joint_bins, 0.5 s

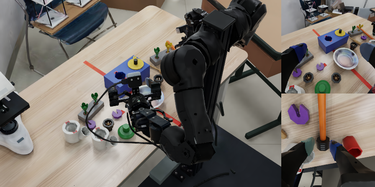R joints 15 33 -8 69 37 -16 -76, 247 -281 62, -4 1 -100, -32 -95 0, 29. L joints 43 -33 -9 120 -22 -25 -10, 215 128 239, 79 -59 -20, -59 -80 2, 100. Camera -372 735 1126, 45 -50 -74, -74 -67 0

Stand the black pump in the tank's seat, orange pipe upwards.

136 120 123 93 128 141 152 75 128 128 128 128 128 128 128 255
